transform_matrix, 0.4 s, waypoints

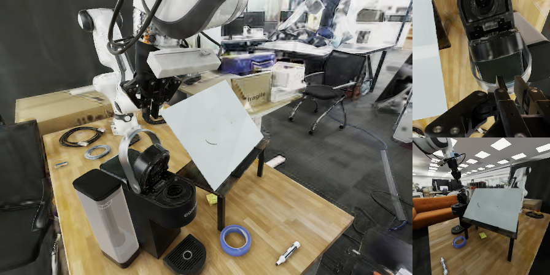R 659 150 492, 30 5 -95, 9 99 8, 19. Camera 244 414 698, 59 -64 -50, -75 -66 -3
matrix: -0.949 0.093 0.301 0.659 0.112 0.993 0.048 0.150 -0.295 0.079 -0.952 0.492; gripper: 0.019

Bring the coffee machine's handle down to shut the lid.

matrix: -0.911 0.159 0.381 0.733 0.192 0.980 0.049 0.163 -0.366 0.118 -0.923 0.490; gripper: 0.000
